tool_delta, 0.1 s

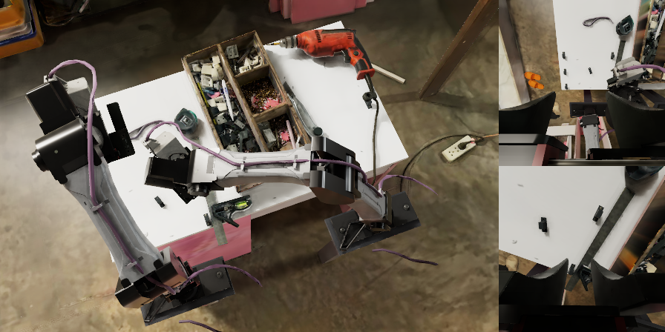R -142 1058 289, -30 89 34, 73 -2 69, 38. L -289 838 290, -15 90 42, 94 0 34, 87. Camera 1151, 0 95 30, 100 0 0

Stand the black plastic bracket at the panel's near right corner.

R509445522502504506499 L500500500
